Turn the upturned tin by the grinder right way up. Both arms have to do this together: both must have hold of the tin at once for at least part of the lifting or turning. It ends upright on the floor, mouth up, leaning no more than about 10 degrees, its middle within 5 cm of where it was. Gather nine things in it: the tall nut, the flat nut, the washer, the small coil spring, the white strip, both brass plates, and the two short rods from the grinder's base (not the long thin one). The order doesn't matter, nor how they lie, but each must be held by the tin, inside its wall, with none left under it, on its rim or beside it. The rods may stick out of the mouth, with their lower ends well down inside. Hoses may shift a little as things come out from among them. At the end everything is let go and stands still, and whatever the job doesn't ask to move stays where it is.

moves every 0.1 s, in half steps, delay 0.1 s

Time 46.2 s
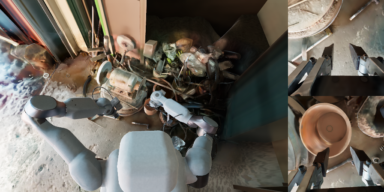C566 R522833370496599512578510438042e594744307 L453808351511599511566501425029e388667312

R514512427496500500500
R517520427e536488477
R516524428494498499500e536486482
R519528432495496497500
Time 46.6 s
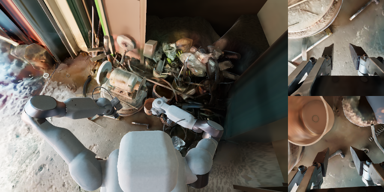C566 R525836354497600509578508438042e601744300 L453808351511599511566501425029e388667312

R514532436
R515538430496500500500
R514544436494500499500
R514550444e510502483
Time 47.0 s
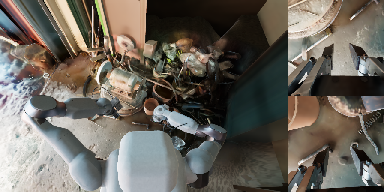C566 R528842343497600507578506438042e605744296 L453808351511599511566501425029e388667312

R515552446496500500500e509502484
R517554454494500499500
R513552466
R508546475497500498500
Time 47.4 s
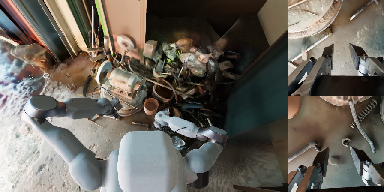C566 R530852335498600504578504438042e606745293 L453808351511599511566501425029e388667312

R506538478
R504524486
R504520489
R501520491498498499500
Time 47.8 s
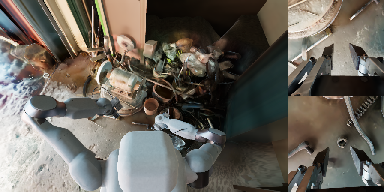C566 R531858332498600503578503437042e605747291 L453808351511599511566501425029e388667312

R503520490
R502518492
R502518492
R501518491497500501500
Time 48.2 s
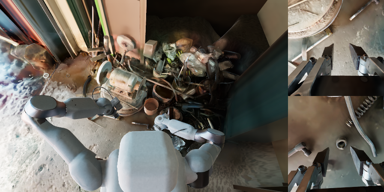C566 R531861331499600503578503438042e604748291 L453808351511599511566501425029e388667312

R501518491
R501512494
R501506494
R500502496
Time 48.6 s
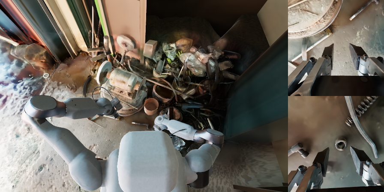C566 R531864330499600502578502437042e603749291 L453808351511599511566501425029e388667312

R500502496
R500502496
R500502496
R502502497
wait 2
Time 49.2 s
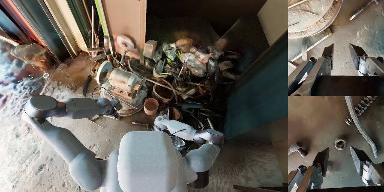C566 R531864330498600501578502438042e603749290 L453808351511599511566501425029e388667312

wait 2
R503512499
R504522500499500497500
R503518499
R497514498
R498514499
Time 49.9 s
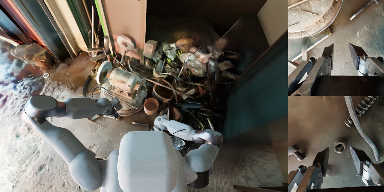C566 R532867330500600501578501438042e602750290 L453808351511599511566501425029e388667312

R499516497
R498516499
R498516499
R497516498
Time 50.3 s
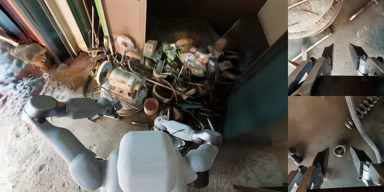C566 R532870330500600501578501438042e601751290 L453808351511599511566501425029e388667312

R499510497500500500460
R498504499500500500460
R498500499500500500470
R498500499500500500476
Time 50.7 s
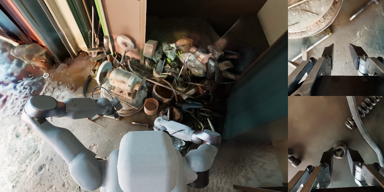C566 R532872330500600501578501438026e600752290 L453808351511599511566501425029e388667312

R496500500500498500476
R496500500499498502476
hold
hold
hold
